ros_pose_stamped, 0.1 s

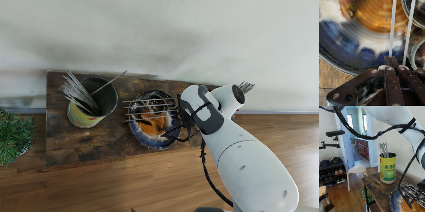R 577 -324 54, 0 3 -100, 100 8 0, 3. Camera 447 197 769, 20 -51 -84, -12 -86 49
pose: {position: {x: 0.5770, y: -0.3235, z: 0.0538}, orientation: {x: -0.678, y: -0.735, z: -0.009, w: 0.010}}
gripper: {position: 0.0035}

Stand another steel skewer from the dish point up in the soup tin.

pose: {position: {x: 0.5742, y: -0.3043, z: 0.1182}, orientation: {x: -0.644, y: -0.764, z: -0.028, w: 0.019}}
gripper: {position: 0.0000}
